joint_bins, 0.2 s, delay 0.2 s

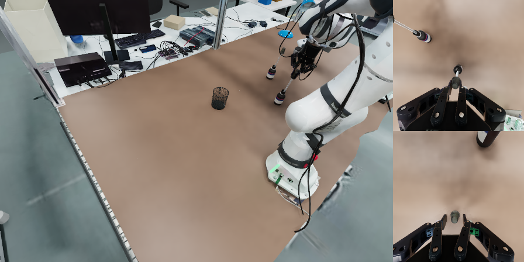R joints 25 18 9 -140 -8 158 -50, 395 -250 28, 0 0 -100, 100 2 0, 47. L joints -27 -11 -30 -141 -1 134 34, 268 147 212, 8 2 -100, -100 -2 -8, 21. Camera -57 1143 755, 46 -46 -76, -63 -77 8

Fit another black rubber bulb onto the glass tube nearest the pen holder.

128 128 128 128 128 128 128 12 128 128 128 127 128 129 128 120
